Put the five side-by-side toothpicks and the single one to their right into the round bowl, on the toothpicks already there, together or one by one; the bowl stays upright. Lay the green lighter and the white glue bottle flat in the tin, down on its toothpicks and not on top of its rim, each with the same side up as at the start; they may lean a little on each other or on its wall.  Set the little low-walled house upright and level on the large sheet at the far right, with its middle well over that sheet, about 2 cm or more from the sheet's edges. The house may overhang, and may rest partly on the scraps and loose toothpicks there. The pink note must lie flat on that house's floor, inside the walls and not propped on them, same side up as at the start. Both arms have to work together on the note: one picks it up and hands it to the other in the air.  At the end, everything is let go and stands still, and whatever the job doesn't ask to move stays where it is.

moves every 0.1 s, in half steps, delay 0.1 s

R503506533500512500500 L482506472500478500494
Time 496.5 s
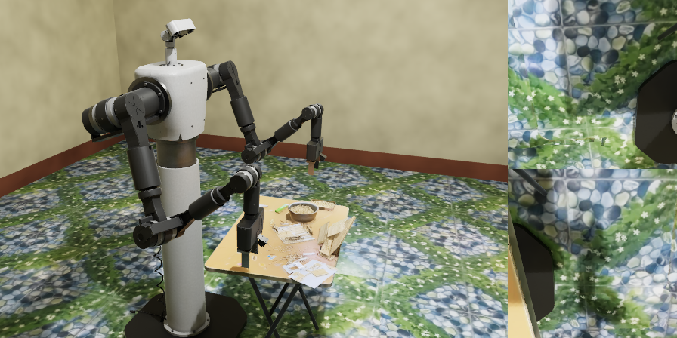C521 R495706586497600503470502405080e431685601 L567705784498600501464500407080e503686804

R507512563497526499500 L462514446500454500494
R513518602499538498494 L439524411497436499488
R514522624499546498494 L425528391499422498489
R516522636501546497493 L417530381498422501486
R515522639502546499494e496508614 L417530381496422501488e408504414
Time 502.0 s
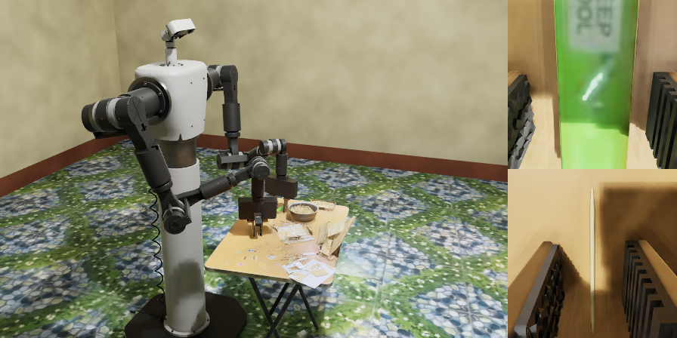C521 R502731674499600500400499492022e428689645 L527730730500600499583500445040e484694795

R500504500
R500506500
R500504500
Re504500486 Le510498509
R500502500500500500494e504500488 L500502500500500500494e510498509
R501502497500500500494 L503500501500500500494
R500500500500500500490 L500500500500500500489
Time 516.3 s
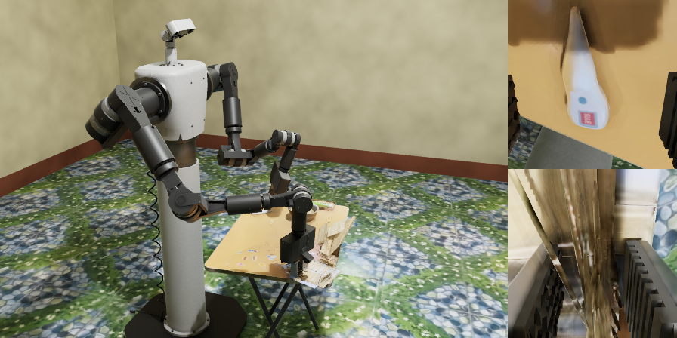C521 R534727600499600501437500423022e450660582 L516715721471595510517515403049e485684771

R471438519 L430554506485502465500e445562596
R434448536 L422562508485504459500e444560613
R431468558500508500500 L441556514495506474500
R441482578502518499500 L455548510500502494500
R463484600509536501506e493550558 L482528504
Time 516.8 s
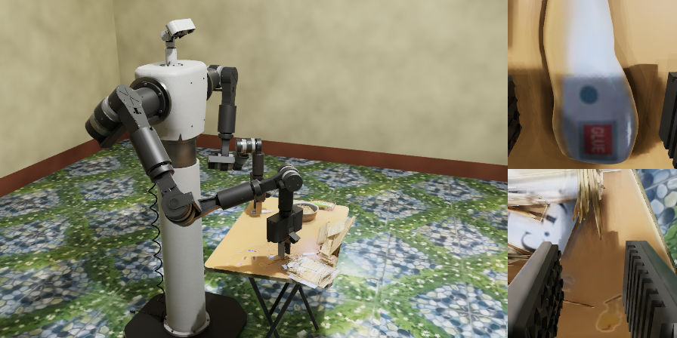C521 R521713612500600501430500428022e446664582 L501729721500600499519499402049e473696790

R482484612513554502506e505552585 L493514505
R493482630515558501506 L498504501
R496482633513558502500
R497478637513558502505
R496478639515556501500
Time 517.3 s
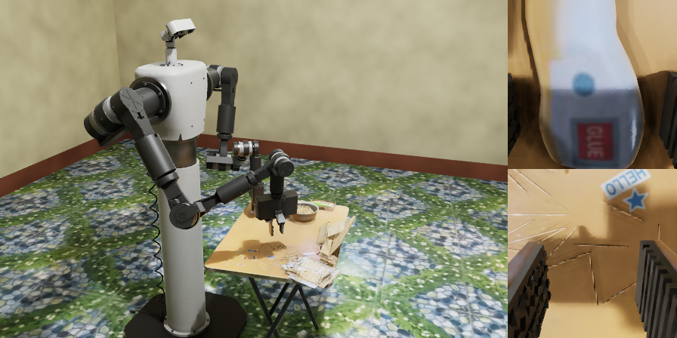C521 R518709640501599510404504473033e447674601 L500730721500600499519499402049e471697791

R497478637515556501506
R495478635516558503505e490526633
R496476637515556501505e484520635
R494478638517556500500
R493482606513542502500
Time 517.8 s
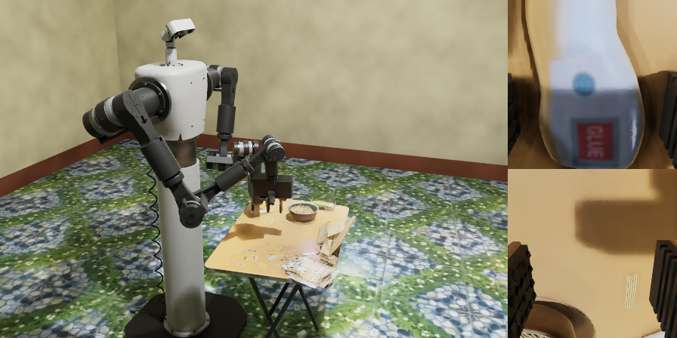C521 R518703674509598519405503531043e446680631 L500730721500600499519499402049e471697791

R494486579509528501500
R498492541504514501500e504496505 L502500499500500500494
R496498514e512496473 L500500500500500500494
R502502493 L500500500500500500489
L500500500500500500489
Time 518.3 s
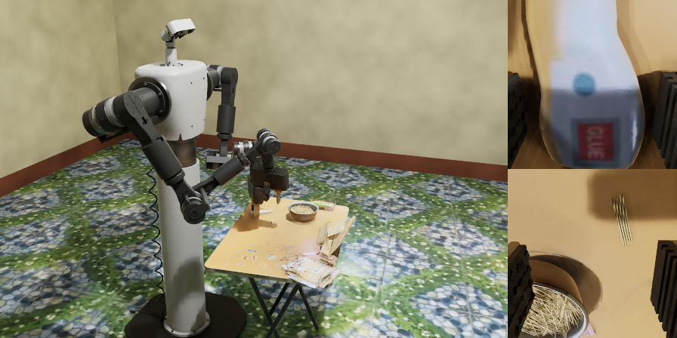C521 R517701688512597523412500548044e444680641 L500730721500600499519499402038e471697791

L500500500500500500489
L500500500500500500489
L500500500500500500489
L500500500500500500494
L512476504500500500494
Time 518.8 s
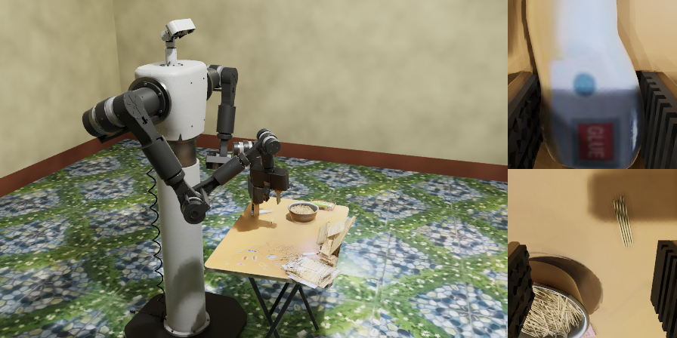C521 R517701688512597523412500548044e445680641 L500730721500600499519499402032e472697791

L524452508500500500494
L560454519498506501504
L587464531498512501500
L607478539499518498500
L615494544501524497500
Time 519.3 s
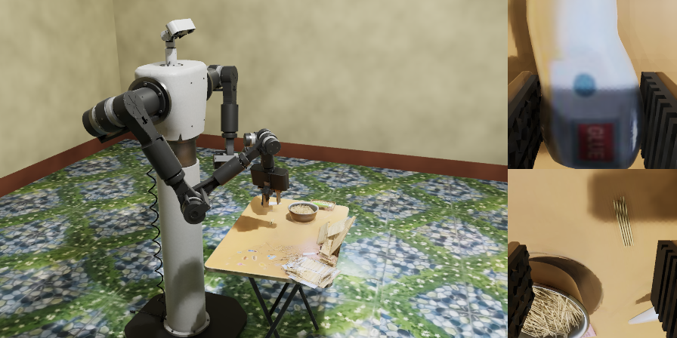C521 R517701688512597523412500548044e445680641 L516721727499600499508499400032e484694793

L619500547501524497500
L619500547501522497500
L617500550501522497500
L617500550501524497500
L617498550501524497500
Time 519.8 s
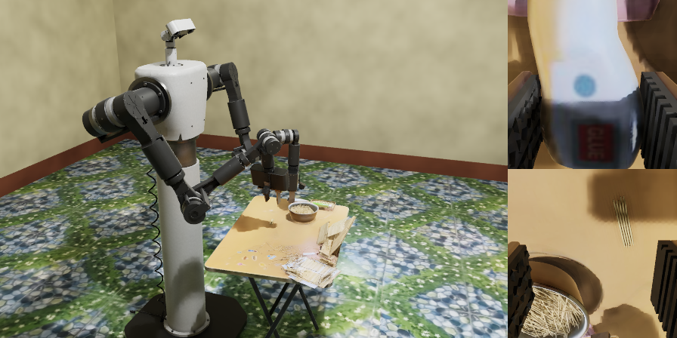C521 R517701688512597523412500548044e445680641 L545722739499600499482498402032e504687804

L615498549501522497500
L588498539502516499500
L563498529502512499500
L534498513
L511498507
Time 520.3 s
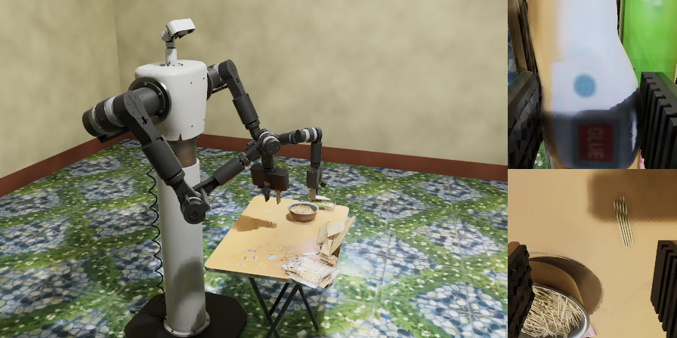C521 R517701688512597523412500548044e445680641 L565722747499600499468499405032e517679811

hold
hold
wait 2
L508514499
L516528498
L511518500500498500514
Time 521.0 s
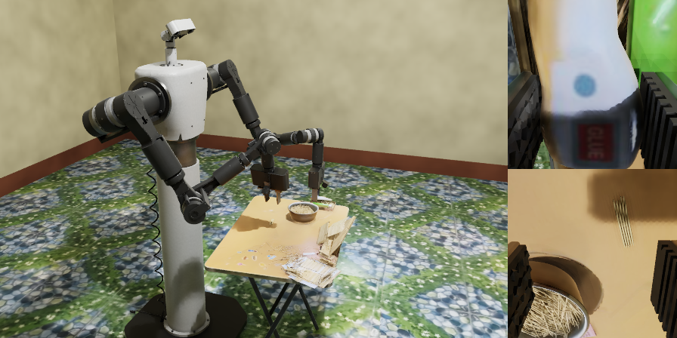C521 R517701688512597523412500548044e445680641 L567725746499600499468499405032e517679811

L503504501500498500509
hold
hold
hold
hold
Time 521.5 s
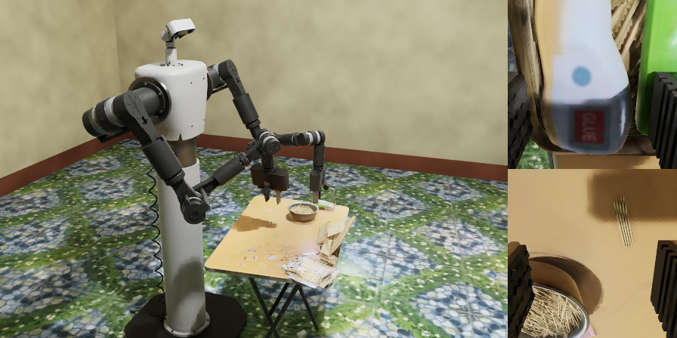C521 R517701688512597523412500548044e445680641 L567726747499600499468499405041e517679810

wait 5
L495478498500498500500
L492456496500496500500
L488468489500464500500
L480488486500432500500
L467500480498424501500
L465504479498422501500
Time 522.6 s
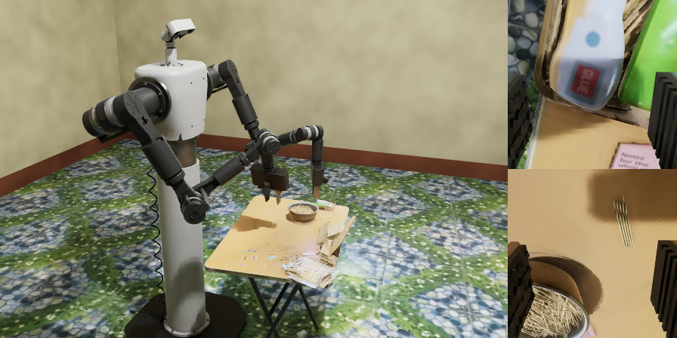C521 R517701688512597523412500548044e445680641 L565720746501600501505501400041e513681805

L462506475498422501500
L462506475498422501500
L462506475497422503500
L462506475497422503500
L462506477498422501500
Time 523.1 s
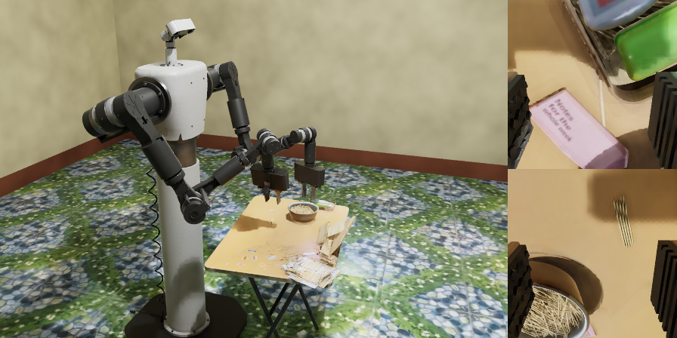C521 R517701688512597523412500548044e445680641 L557721742501600501575500434041e498687791

L462506477498422501500e454508467
L467506478499438503500e474506486
L477504489500456500500
L487502494500476500500
L494502494e501500502
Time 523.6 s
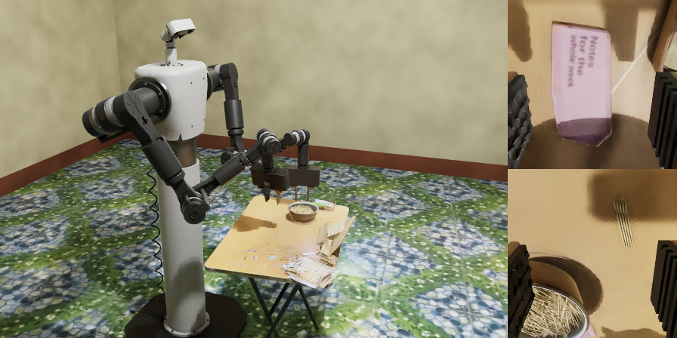C521 R517701688512597523412500548044e445680641 L549722737500600500599500488041e488689783

Le507500508
hold
hold
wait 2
L501516515500496500500
L501534527500492500500
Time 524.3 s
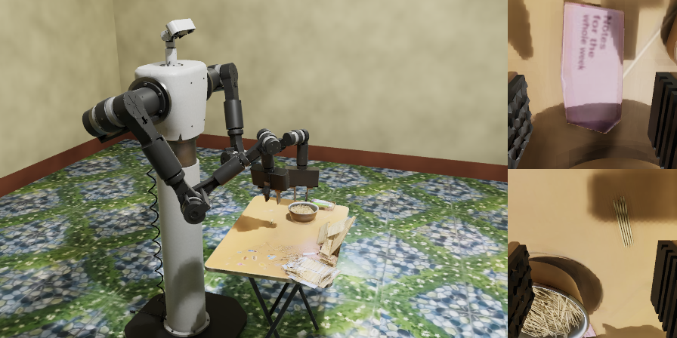C521 R517701688512597523412500548044e445680641 L549722737500600500599500488041e488689784

L499542522e505516551
L500542513e514512552
L505528513
L499514504
L498506501e510502518
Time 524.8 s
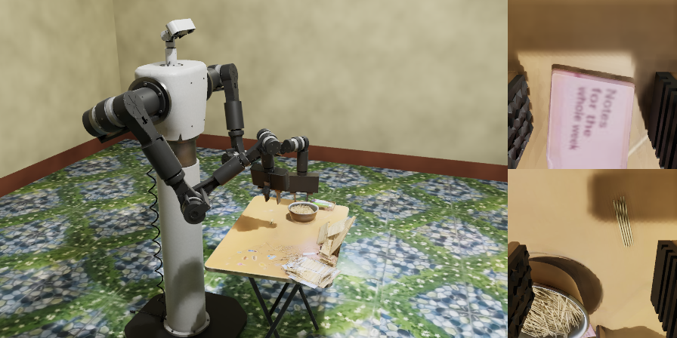C521 R517701688512597523412500548044e445680641 L549730741500600500600500491041e489691791

Le510500518
L501500504500500500494
L500500500500500500494
L501502502500500500489e509500514
L499500504500500500489e510500516
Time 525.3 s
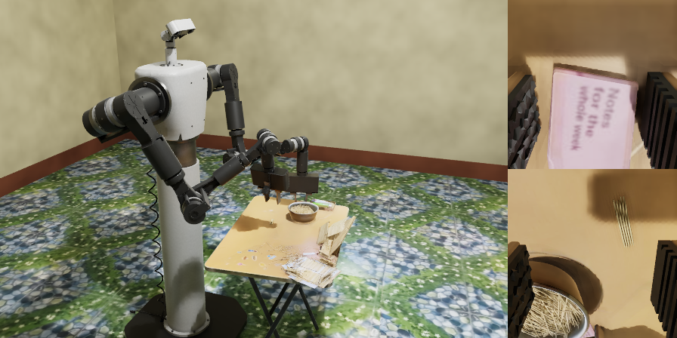C521 R517701688512597523412500548044e445680641 L549731740500600500600500491033e490691793

L501500504502500499489
L500500500500500500489
L500500500500500500489
L500500500500500500494
L490468501500500500494
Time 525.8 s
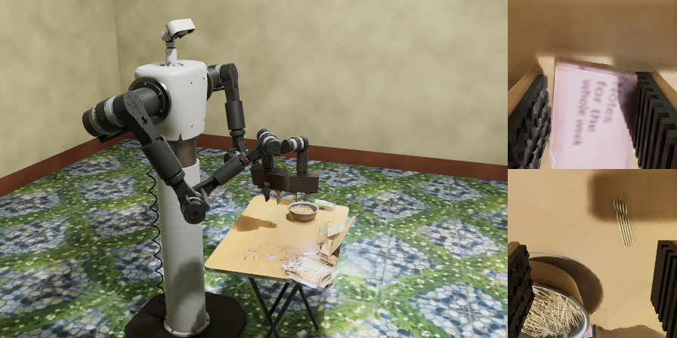C521 R517701688512597523412500548044e445680641 L549731740500600500600500491029e492691794

L482436502500500500494
L471422478496506499504
L459418457492514501500e517486475
L452444417484526503500e515486471
L452470390480536505500
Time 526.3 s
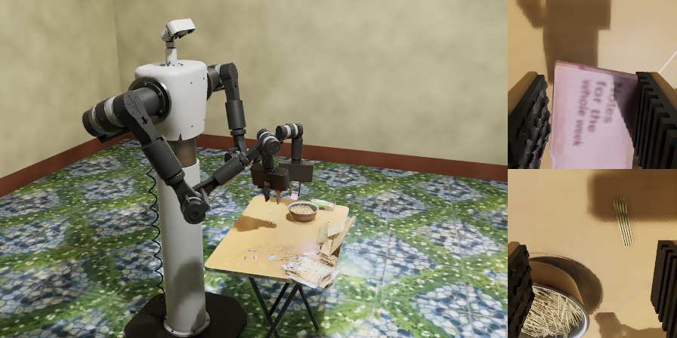C521 R517701688512597523412500548044e445680641 L541715735498600497599501484029e493689790

L446478383480538505500
L445478381480538505500
L448486389485530505500e523478469
L451490397489522504500e529476475
L463498424496514499500
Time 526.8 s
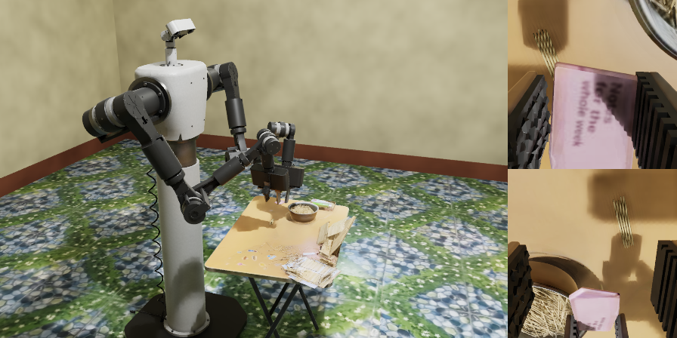C521 R517701688512597523412500548044e445680641 L525710702489597481587500451029e495684779

L469502441
L480502467e511490490
L495500491e517494505
L505500502
hold
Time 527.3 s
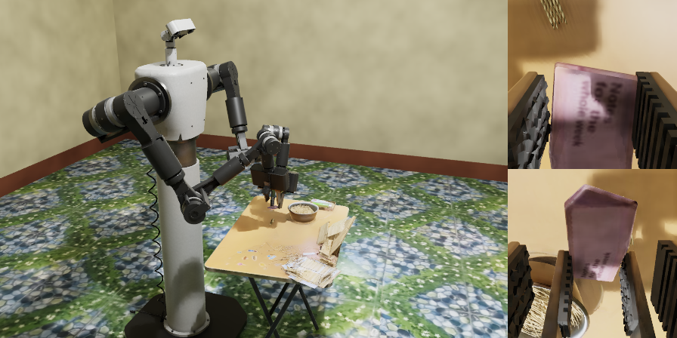C521 R517701688512597523412500548044e444680640 L521710694489597480586500449029e497682776

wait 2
R498516501
R496534499
R496536501
R499530504e496504476
R499514503500500500494e505498473
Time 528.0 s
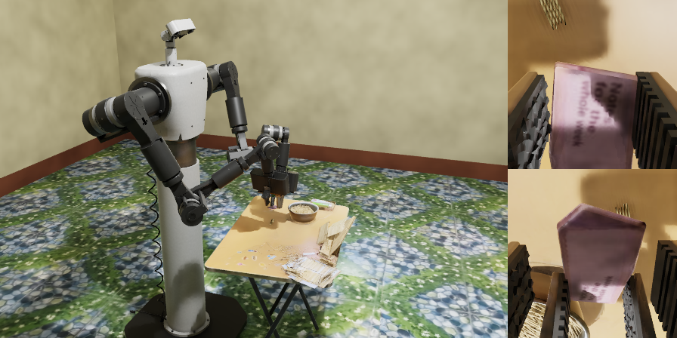C521 R517706688512596523412500548044e443681640 L521710694489597480586500449029e497682776

R500504494498500501494
R501500497500500500489
R500500500500500500489
R500500500500500500489
R500500500500500500489
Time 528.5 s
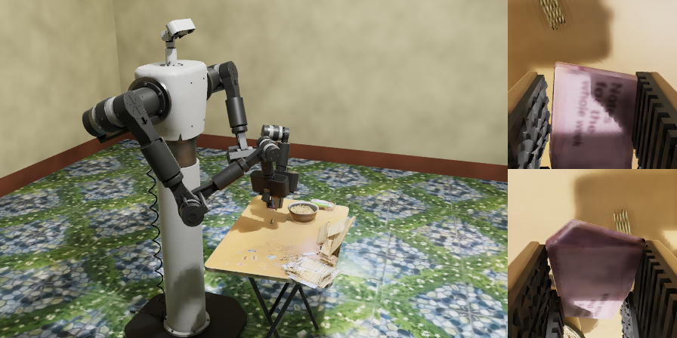C521 R517708688512597523412500548029e443681636 L521710694489597480586500449029e497682776

R500500500500500500489
R501500502500500500494
R500500500500500500494
R500500500500500500494 L500500500500500500514
R500502500500500500504 L500500500500500500513
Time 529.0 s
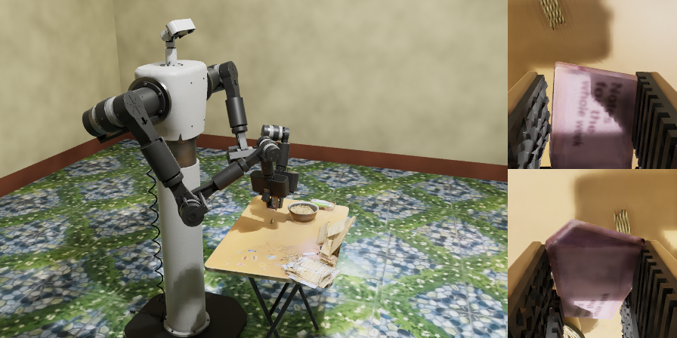C521 R517708688512597523412500548029e443681636 L521710694489597480586500449033e497682776

hold
hold
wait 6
R488500472 L510492518
R477500447 L518482534
R490506410501506497500 L518494534e537496540
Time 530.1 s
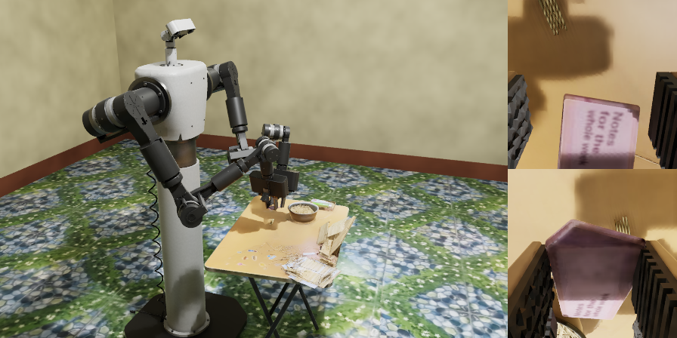C521 R516707685512597523412500548029e442682633 L522709696489597480586500449042e498682777

R506510385505510496500 L514508529e540498547
R514512372507512495500 L501532527513484493494
R515512369507512495500 L479552518525466491494
R517512367505512496500 L457560511529464492490
R517512369505512496500 L451560505528464490491
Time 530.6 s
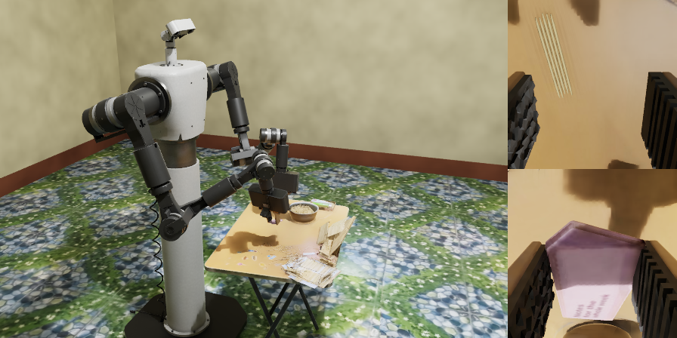C521 R518709652519594528417500555029e434686615 L521717704498600494595500470031e498684781

R522512376507512495500 L468534501513482495500e430516463
R523512384507512495500 L487508498e444512473
R533514391505510496500 L490502495
R544514397505508496500 L497500497
R570514410505504496500
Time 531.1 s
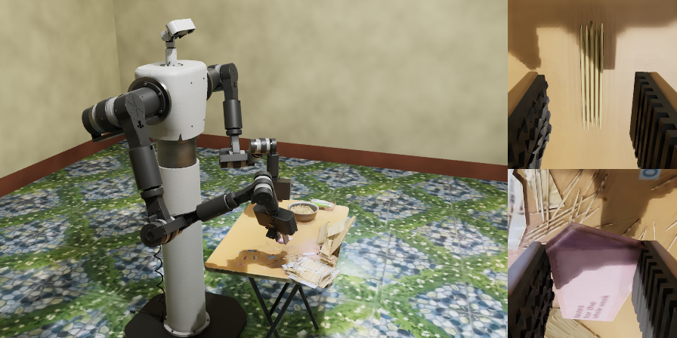C521 R527713623526591533422500562029e433684602 L517722704500600500597500477028e487686776

R589516416505502496500e557464488 Le481502490
R589520433507502495500e561462500 Le479502488
R585524451507502495500 L495500498
R552538473
R524548489
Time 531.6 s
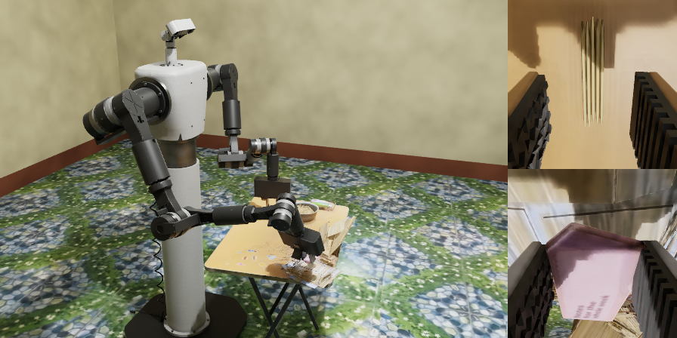C521 R548719606530588536422501563029e443677598 L517722704500600499597500477028e486687775

R508542497
R501530502
R501514502
R498504501
hold
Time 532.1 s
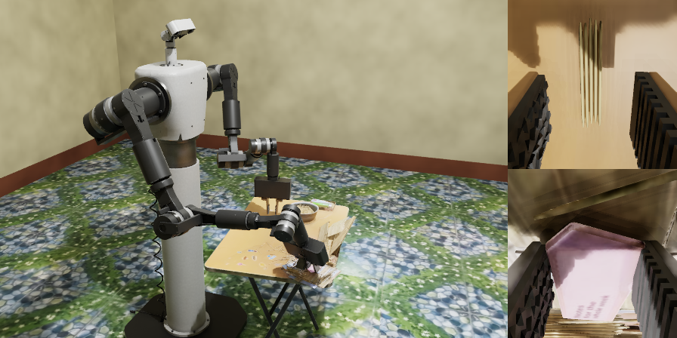C521 R549726606530588536422500563029e444676599 L517722704501600499597499477028e485687775

hold
R500500500500500500514 L498520494
R500500500500500500511 L498538488500498500500
L498540494
L497536499
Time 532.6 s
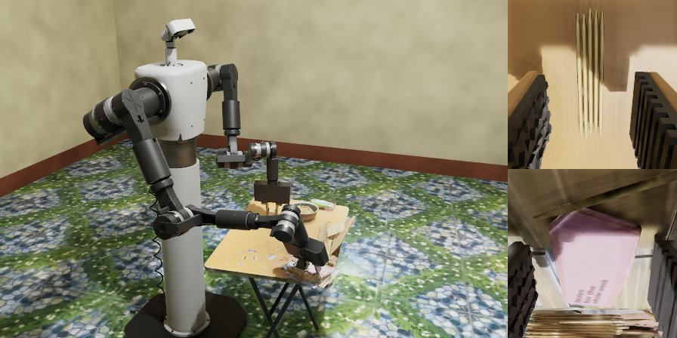C521 R549726606530588536422500563041e444676599 L517727702500600499597500477028e484687775

L498524501
L499514503e489502498
L500506500e490502495
hold
hold
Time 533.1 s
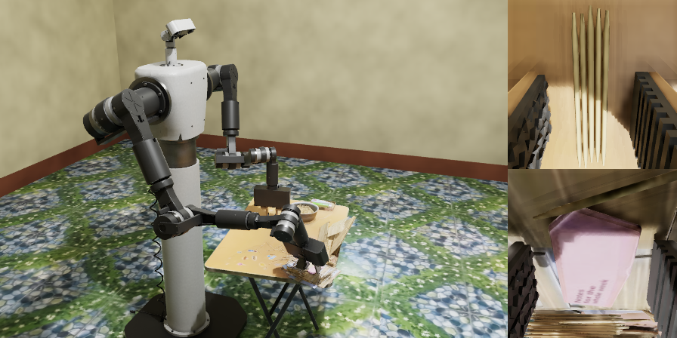C521 R549726606530588536422500563041e444676598 L517730702501600500597499477028e482688775

hold
R497470499
R495438498 L500498500
R469422473500500500513
R441416449499500498513
R446436445497502499510
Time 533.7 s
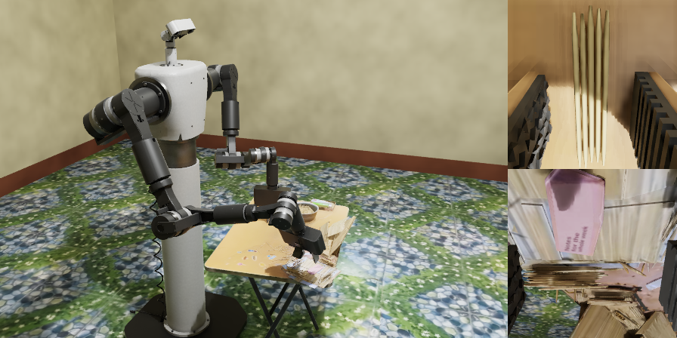C521 R544713604529588537422499562052e443676596 L517730702501600500597499477028e482688775

R455458457498502501507
R477478476 L500500500500500500494
R494496489e499504504 L500500500502500499494
Re501504510 L500500500502500499489
L500500500500500500489
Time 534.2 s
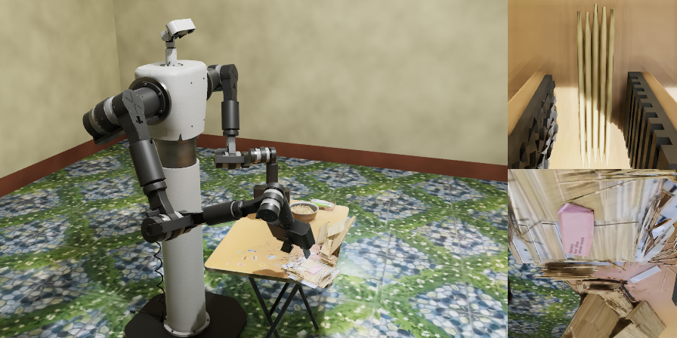C521 R536705596529588536422500563060e439677590 L516730702500600500597500478018e482688775

L500500500500500500490
L500498500500500500493
hold
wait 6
L507470502
L514440504500502500500
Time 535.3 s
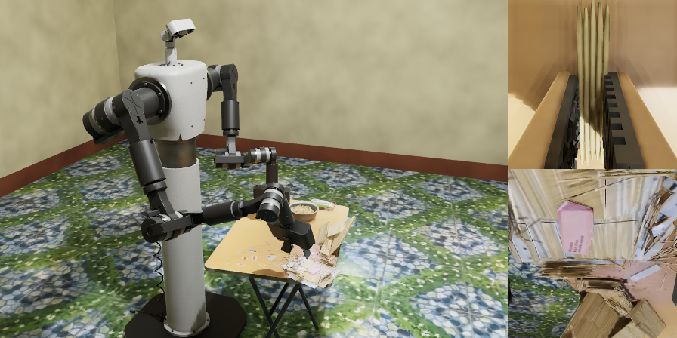C521 R536705596529588536422500563060e439677591 L517729703500600501597500478009e485687774

L550424510497512499500
L583418519497520499500
L609446527499512498500
L623476531499504498500e602460532
L609496532501502497500e596464543
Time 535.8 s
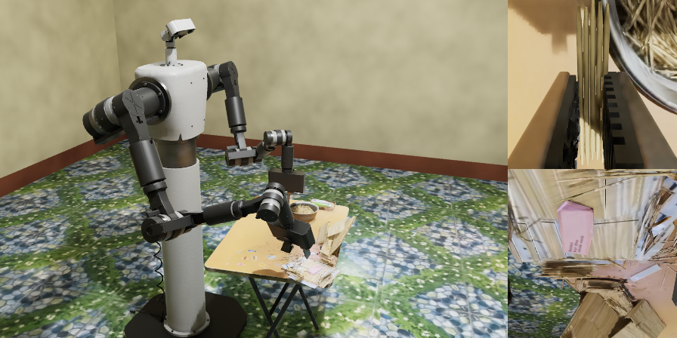C521 R536705596529588536422500563060e439677591 L536714707499600499594501466008e498680774

L599506533503502497500
L561524523
L532536512
L513526506e516498522
L503508503e516496516
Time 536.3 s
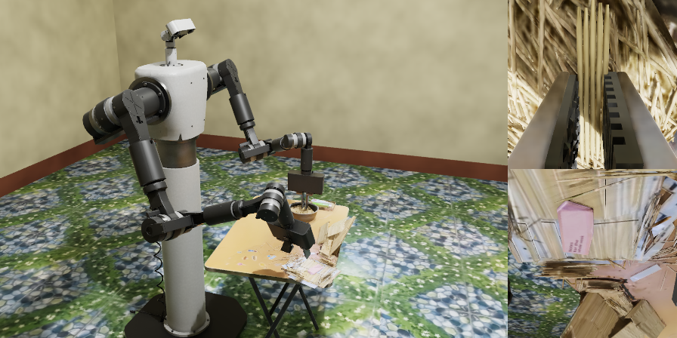C521 R536705596529588536422500563060e439677591 L550720711499600500594501466008e510676781

L504500505
hold
hold
hold
hold
L500500500500500500512
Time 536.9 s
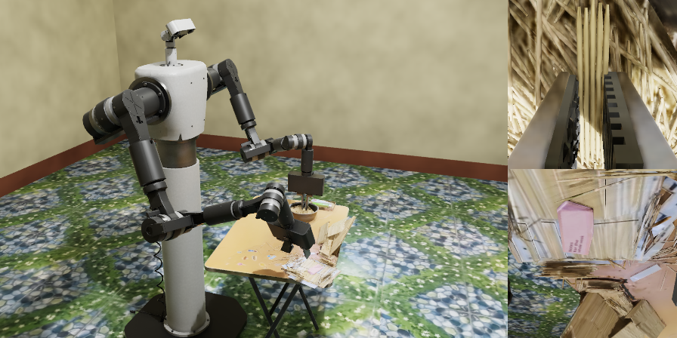C521 R536705596529588536422500563060e439677591 L551720712500600500594500466008e512675782

L500500500500500500512
hold
hold
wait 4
L500476500
L500452500
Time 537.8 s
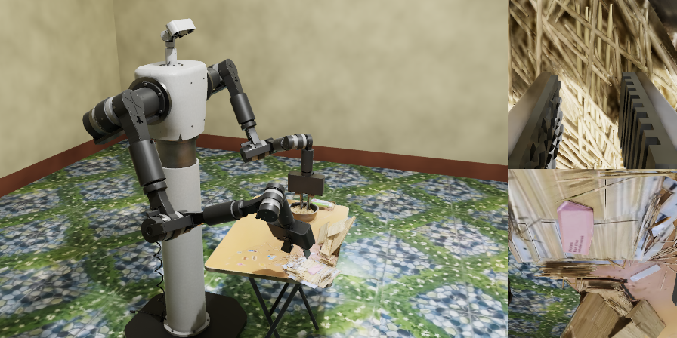C521 R536705596529588536422500563060e439677591 L551718712500600501594501466020e513675783

L502450512497500499511
L504456524497500499511e525490523
L504464537500500500519e525494534
L510470552502500499516
L506476547500500500516
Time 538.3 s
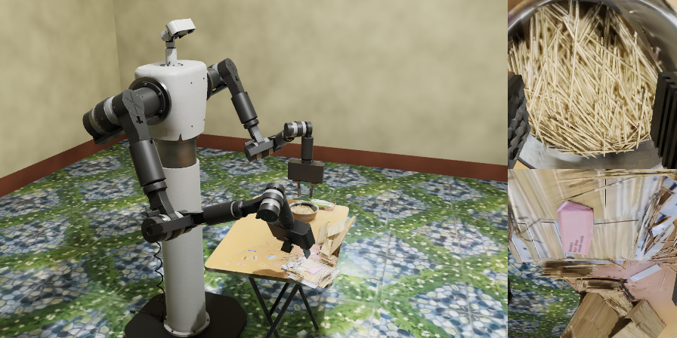C521 R536705596529588536422500563060e439677591 L551707719500600500594500465047e516673786

L504480541499500498513
L502490523
L500498506
hold
hold
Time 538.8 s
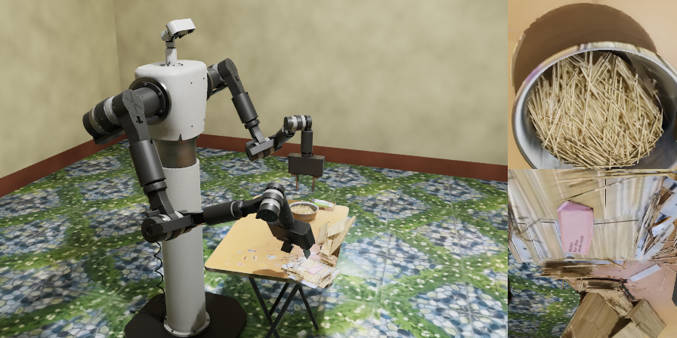C521 R536705596529588536422500563060e439677591 L552704724501600500594499466059e517674790

hold
hold
hold
hold
hold
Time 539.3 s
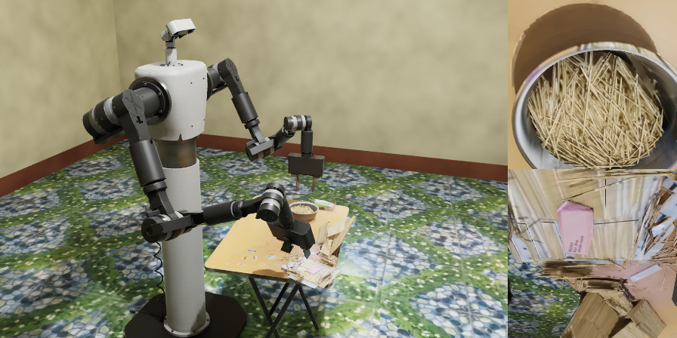C521 R536705596529588536422500563060e439677591 L552704724501600500594499466059e517674790

hold
hold
hold
hold
hold
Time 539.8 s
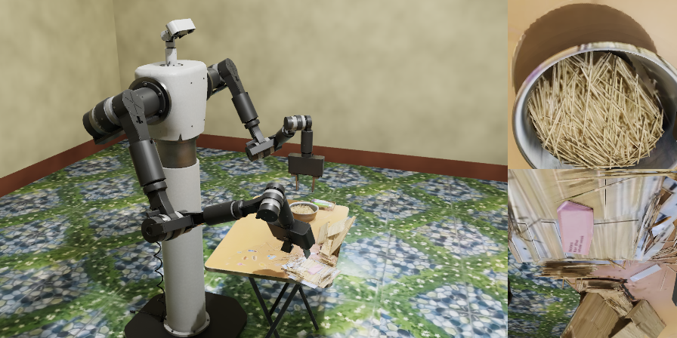C521 R536705596529588536422500563060e439677591 L552704724501600500594499466059e517674790

done
